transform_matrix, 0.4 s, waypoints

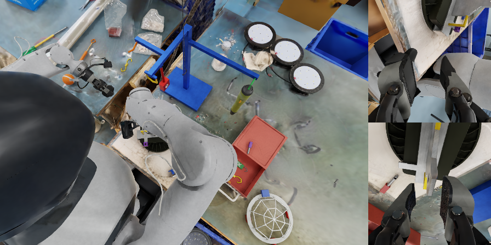R 306 34 195, -1 1 -100, 61 79 0, 29. L 317 318 177, 5 -80 -60, -15 -60 78, 24. Camera 190 -218 992, 25 18 -95, 58 -81 0
right matrix: -0.791 0.612 -0.008 0.306 0.612 0.791 0.012 0.034 0.014 0.005 -1.000 0.195; gripper: 0.029
left matrix: 0.988 -0.149 0.047 0.317 -0.053 -0.604 -0.795 0.318 0.146 0.783 -0.604 0.177; gripper: 0.024

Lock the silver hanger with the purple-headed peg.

right matrix: -0.416 0.907 0.068 0.355 0.874 0.378 0.306 -0.031 0.251 0.187 -0.950 0.211; gripper: 0.030
left matrix: 0.988 -0.149 0.047 0.317 -0.053 -0.603 -0.796 0.318 0.147 0.783 -0.604 0.177
